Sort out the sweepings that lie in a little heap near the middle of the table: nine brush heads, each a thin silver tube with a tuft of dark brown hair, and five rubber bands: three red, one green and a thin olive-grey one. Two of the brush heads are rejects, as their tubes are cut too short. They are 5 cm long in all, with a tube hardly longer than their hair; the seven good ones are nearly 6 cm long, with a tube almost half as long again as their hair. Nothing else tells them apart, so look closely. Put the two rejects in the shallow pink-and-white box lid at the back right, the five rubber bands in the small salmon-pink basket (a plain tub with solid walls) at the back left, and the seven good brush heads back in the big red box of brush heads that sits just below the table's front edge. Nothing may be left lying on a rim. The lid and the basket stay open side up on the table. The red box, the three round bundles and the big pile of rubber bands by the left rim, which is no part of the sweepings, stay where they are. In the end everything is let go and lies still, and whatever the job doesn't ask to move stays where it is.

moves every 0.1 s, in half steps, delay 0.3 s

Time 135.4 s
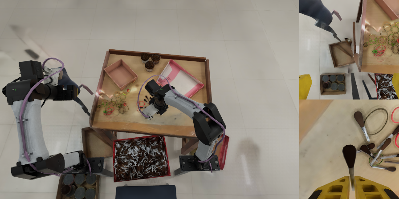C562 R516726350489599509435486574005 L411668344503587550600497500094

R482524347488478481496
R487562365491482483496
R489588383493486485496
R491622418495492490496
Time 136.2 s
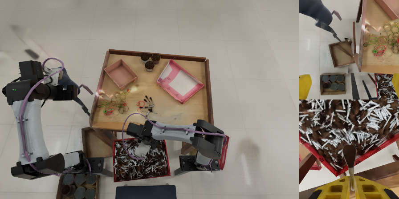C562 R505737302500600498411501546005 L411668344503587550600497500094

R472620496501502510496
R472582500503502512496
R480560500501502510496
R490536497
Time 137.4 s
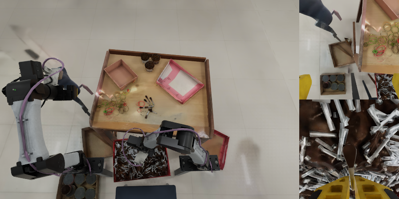C562 R502770299498600499411498546005 L411668344503587550600497500094

R504502498
R504502500
hold
hold
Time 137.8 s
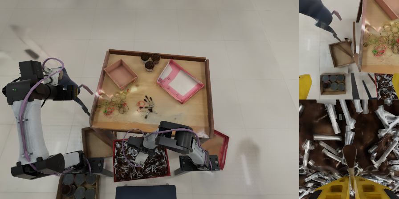C562 R503771298499600498412500547005 L411668344503587550600497500094

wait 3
R500500500500500500514
R500500500500500500512
R500500500500500500509
hold
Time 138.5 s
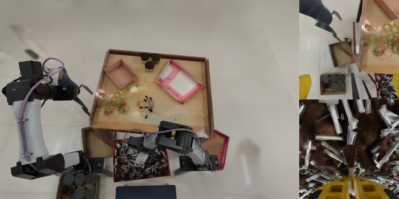C562 R503771298499600498412501547006 L411668344503587550600497500094

hold
hold
R500472500
R500444502
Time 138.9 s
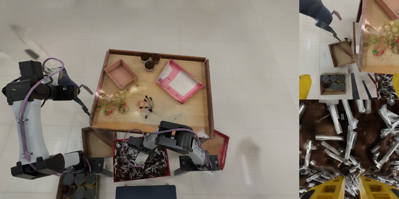C562 R504771298500600498412501547016 L411668344503587550600497500094

R498392506500502500500
R493344515500504504500
R488316529502510506500
R495312539502516502500
R515330561500526496500
R530346576499536492500
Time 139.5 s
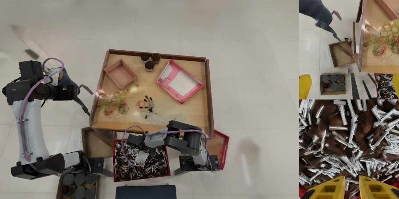C562 R504762298501600497412502547016 L411668344503587550600497500094

R539380605499550492500
R536404626500560496500
R531444642502566500500
R526480650502570500500
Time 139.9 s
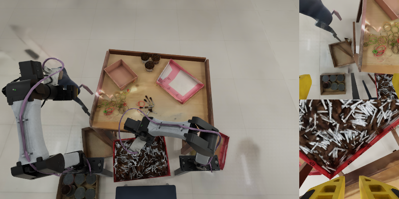C562 R500735308495600499418496557016 L411668344503587550600497500094

R520516653500570500500
R514528655500570502500
R507518638504562506500
R501504618507554507500
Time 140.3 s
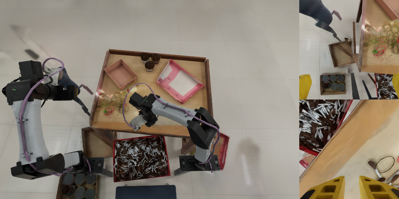C562 R503726334494600501446496584016 L411668344503587550600497500094

R495492583507540509500
R493486563507528507500
R495486535504518506500
R496486520504510504500
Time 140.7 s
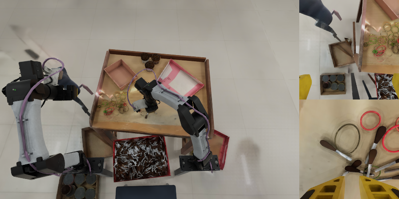C562 R505732354495600502475496597016 L411668344503587550600497500094

R499486512502506502500
R499486512
R499486512
R497488512
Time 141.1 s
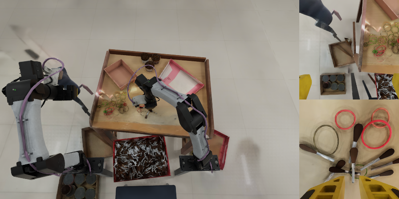C562 R504732359493600504483495598016 L411668344503587550600497500094

R499490510
R500494506
hold
hold
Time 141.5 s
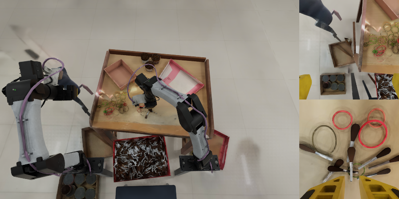C562 R504730360493600505484494598016 L411668344503587550600497500094

hold
hold
R500522500498502498500
R502542498494506494500
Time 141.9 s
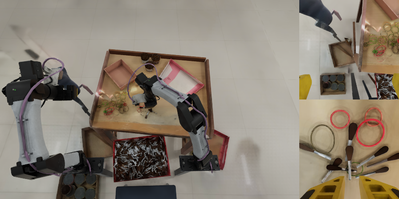C562 R504730360493600505484494599016 L411668344503587550600497500094

R502554498491506493500
R502554498491506493500
R500536500
R496518504
R494510506502500502500
R496512504
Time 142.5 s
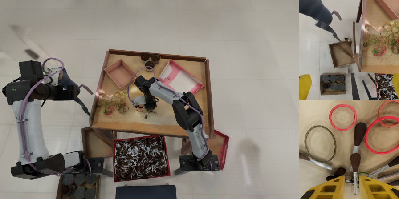C562 R505738359498600499487501599016 L411668344503587550600497500094

R496510504
R496510504
R496510504
R498510504
R498510502
R498510502
R500510498
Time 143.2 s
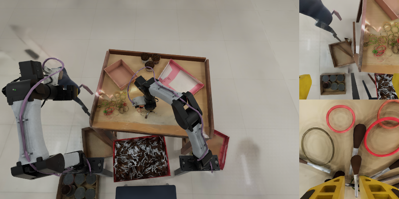C562 R505738359497600499488500599016 L411668344503587550600497500094

R504508496
R504508496
R506506494
R506500494
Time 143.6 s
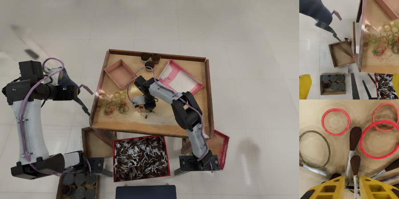C562 R504739360496600501488499599016 L411668344503587550600497500094

R506500494
R506500494
R506500494
R506500494
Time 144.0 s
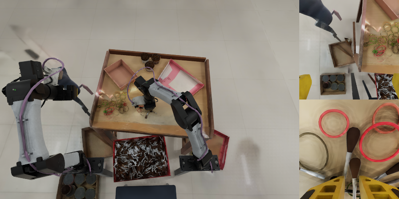C562 R504740360496600501488499599016 L411668344503587550600497500094

R506500494
R506500494
R506498494
R506500494
R506498494
R506498494
R506498494498500496484
R506500494498500496484
R502498500500500498494
R504498502502500498494
R504498502502500498494
R504484502504500500494
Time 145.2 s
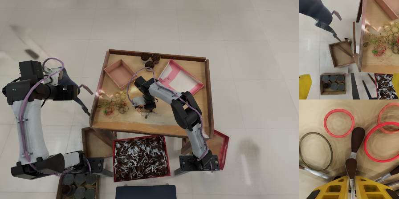C562 R504740359496600499488501599008 L411668344503587550600497500094

R504468500506500502494
R504440500511500507494
R502410500517500513494
R496398504519500515494
R489392511522500518494
R487418513517500517494
